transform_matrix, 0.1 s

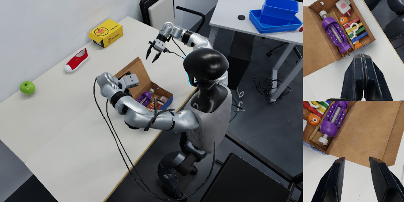R 364 -105 222, 8 67 -74, 81 39 44, 32. L 266 147 240, -21 -45 -87, -87 49 -4, 0. Camera -145 516 958, 37 -46 -81, -78 -63 0
right matrix: -0.583 0.809 0.082 0.364 0.634 0.390 0.668 -0.105 0.508 0.441 -0.740 0.222; gripper: 0.032
left matrix: -0.440 -0.872 -0.214 0.266 -0.746 0.488 -0.453 0.147 0.500 -0.039 -0.865 0.240; gripper: 0.000

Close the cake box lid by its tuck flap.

right matrix: -0.461 0.873 0.161 0.387 0.639 0.201 0.742 -0.107 0.615 0.445 -0.650 0.232
left matrix: -0.269 -0.950 -0.158 0.279 -0.769 0.311 -0.559 0.152 0.580 -0.029 -0.814 0.231
